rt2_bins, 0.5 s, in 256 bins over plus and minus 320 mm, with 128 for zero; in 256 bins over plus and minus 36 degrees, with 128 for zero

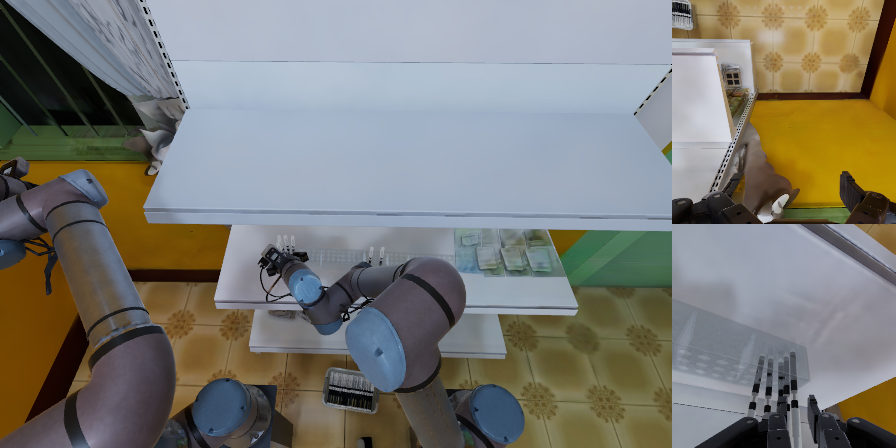R 449 236 661, 65 36 -67, -47 88 2, 22. L 387 683 992, 48 1 -88, 1 100 2, 88. Camera -109 29 1656, 57 3 -82, 2 -100 -2

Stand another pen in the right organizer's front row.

0 131 129 129 128 129 128 255 128 128 128 128 128 128 0
